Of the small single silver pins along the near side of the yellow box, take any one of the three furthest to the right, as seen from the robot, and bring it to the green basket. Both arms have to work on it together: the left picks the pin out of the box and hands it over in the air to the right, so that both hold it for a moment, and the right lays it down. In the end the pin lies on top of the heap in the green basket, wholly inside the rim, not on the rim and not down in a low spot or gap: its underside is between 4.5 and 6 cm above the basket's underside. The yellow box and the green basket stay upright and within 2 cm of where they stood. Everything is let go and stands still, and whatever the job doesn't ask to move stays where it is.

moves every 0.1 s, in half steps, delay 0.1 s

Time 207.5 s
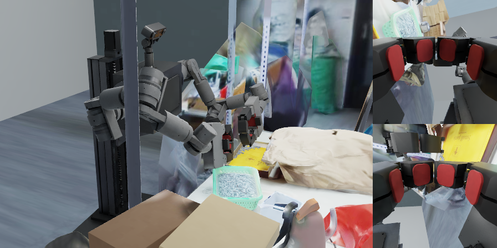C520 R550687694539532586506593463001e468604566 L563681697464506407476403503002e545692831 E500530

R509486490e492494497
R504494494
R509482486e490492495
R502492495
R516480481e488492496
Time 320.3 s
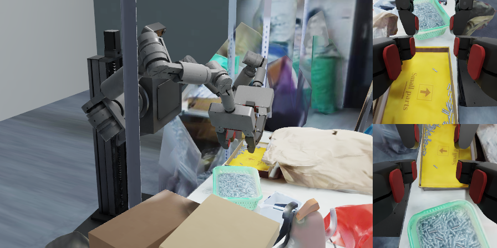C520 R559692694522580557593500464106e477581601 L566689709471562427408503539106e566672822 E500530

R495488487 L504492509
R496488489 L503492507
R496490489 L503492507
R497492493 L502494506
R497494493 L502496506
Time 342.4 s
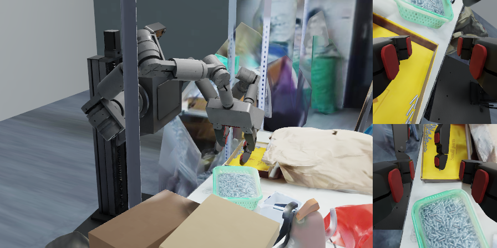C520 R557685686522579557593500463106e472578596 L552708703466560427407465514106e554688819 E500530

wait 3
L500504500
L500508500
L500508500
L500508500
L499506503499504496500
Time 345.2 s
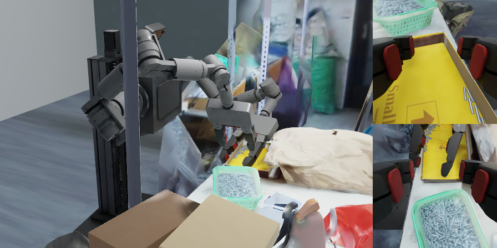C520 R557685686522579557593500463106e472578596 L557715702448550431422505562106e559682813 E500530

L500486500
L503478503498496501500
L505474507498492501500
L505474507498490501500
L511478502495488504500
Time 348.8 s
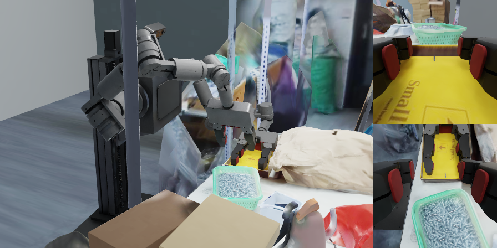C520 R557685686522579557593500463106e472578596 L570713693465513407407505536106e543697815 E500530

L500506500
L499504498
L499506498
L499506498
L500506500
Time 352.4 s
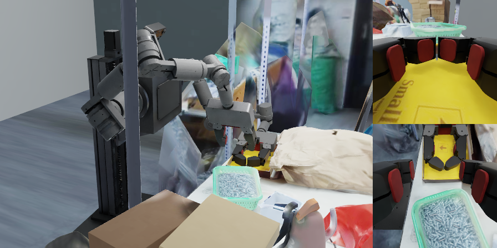C520 R557685686522579557593500463106e472578596 L569713694465513407407505536002e542698815 E500530

L497498503
hold
hold
hold
L506508493
L510516487
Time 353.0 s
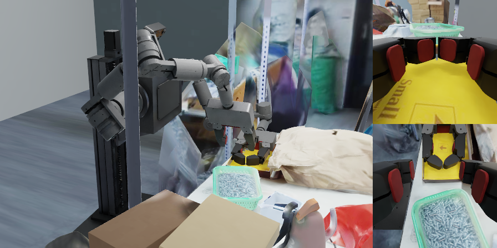C520 R557685686522579557593500463106e472578596 L569713695465512407407505536002e542698816 E500530

L507512491
L504510494
L504514494
L503512497
L502508499
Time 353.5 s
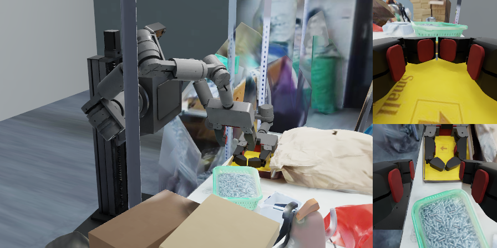C520 R557685686522579557593500463106e472578596 L570715693465512407406501535002e543697814 E500530

L502506499499500492540
L502504499499500492540
L500504500498502494540
L500504500498502494540
L502504499499500492540
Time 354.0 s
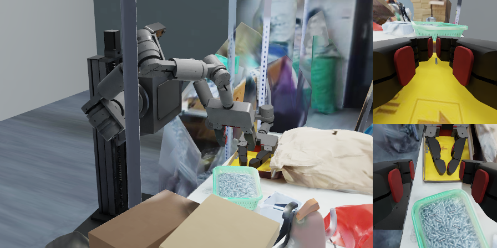C520 R557685686522579557593500463106e472578596 L570715693465512407407500536074e543697814 E500530

L500504500499500492534
L501504502498500494536
L500504500498500494513
L500504500500502494500
L500504500500502494500
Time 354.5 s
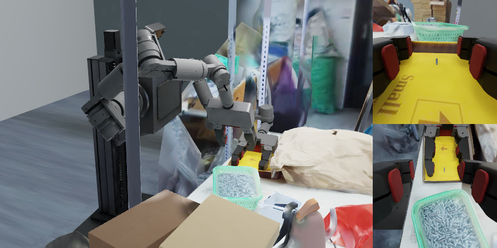C520 R557685686522579557593500463106e472578596 L570715693465512407406501535106e543697814 E500530

L500506500498500494500
L500502500498500494500
L500498500498500494500
L502498506500500494500
L504496511
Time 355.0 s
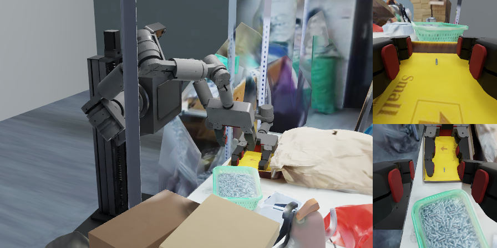C520 R557685686522579557593500463106e472578596 L571715693465512407406503535106e543697814 E500530

L505498513
L505502513
L505500513
L505500513501500497500
L504502511
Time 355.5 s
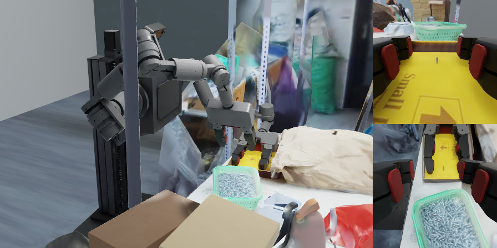C520 R557685686522579557593500463106e471578596 L571715696465513407407504536106e544696816 E500530

L503502507501502497500
L503500507
L503500507
L502502506
L502502506
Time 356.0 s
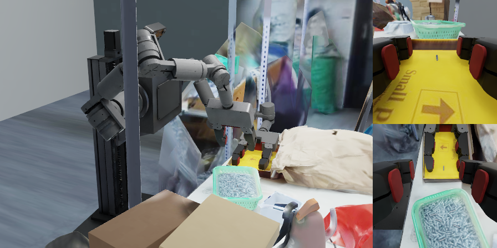C520 R557685686522579557593500463106e471578596 L572715697464514408407504537106e545695817 E500530

L502500506
L502500506501500497500
L502502506
L500502506
L500500504
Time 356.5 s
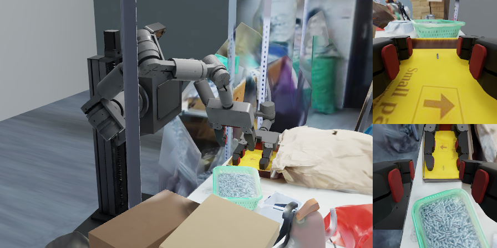C520 R557685686522579557593500463106e471578596 L573716699465515408407505537106e545695817 E500530

L501500504
L501500504
L500500500
L499502496
L499502496
L499500496
hold
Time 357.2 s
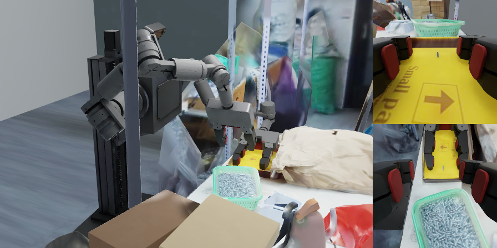C520 R557685686522579557593500463106e471578596 L573716699465515408407505536106e545695818 E500530

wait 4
L499500503
L498500505
L498500505
L498500505
L500498504
L498498505
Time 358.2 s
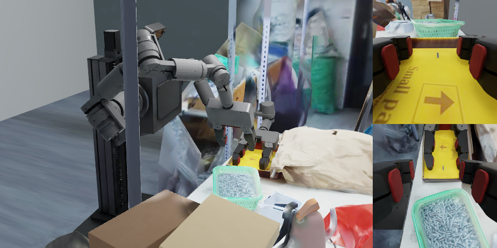C520 R557685686522579557593500463106e471578596 L573715700465515408407506536106e545695818 E500530

L498500505
L498500505
L500500504
L499500503
L496500501
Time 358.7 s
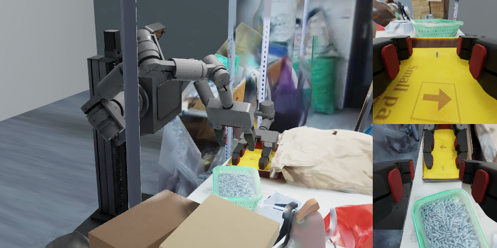C520 R557685686522579557593500463106e471578596 L572715701465515408407505536106e545696818 E500530

hold
L499500498
L499500496
L499500496
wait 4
L500504500500500500460
L500508500500500500460
L498510501500500500460
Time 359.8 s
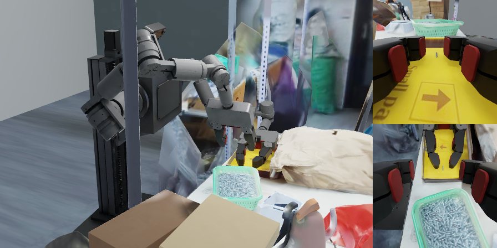C520 R557685686522579557593500463106e471578596 L572716701465515408407504536070e544696819 E500530

L500508500499500498460
L500506500501500497496
L498506501500500496477
L498506501
L498506501
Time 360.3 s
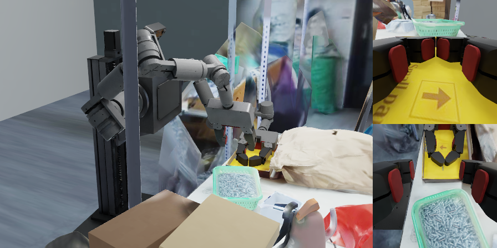C520 R557685686522579557593500463106e472578596 L573716701466515407406503535002e544696819 E500530

L498506501
L498504501
hold
L498504501
L498504501
L499504503
L499504503
L498504501
L498504501
L498504501
L498504501
L498504501
L498504501
L498504501
L498504501
L498498501
L499492503
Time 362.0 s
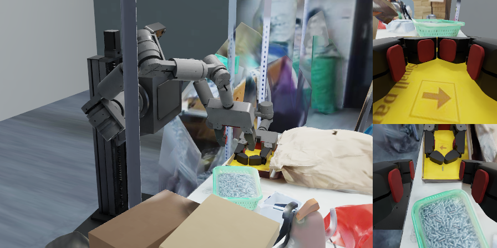C520 R557685686522579557593500463106e472578596 L572716700466515407406504535001e543696819 E500530

L497486499
L497484497
L498484494
L497486493
L498494494
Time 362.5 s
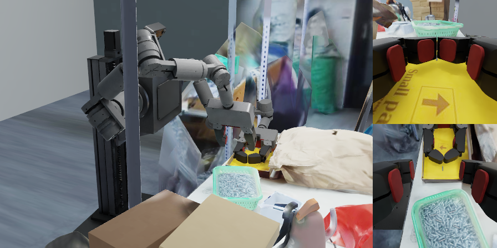C520 R557685686522579557593500463106e472578596 L572713700466516407407506536001e543696819 E500530

hold
hold
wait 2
L500500500500500500514
L500500500500500500506
hold
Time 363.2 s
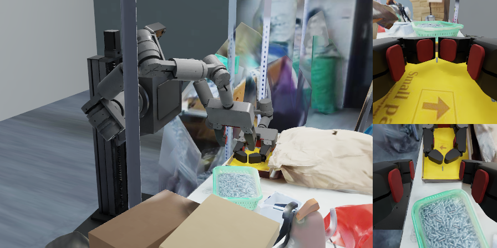C520 R557685686522579557593500463106e472578596 L571713700465516407407506536004e543696819 E500530

hold
hold
hold
hold
hold
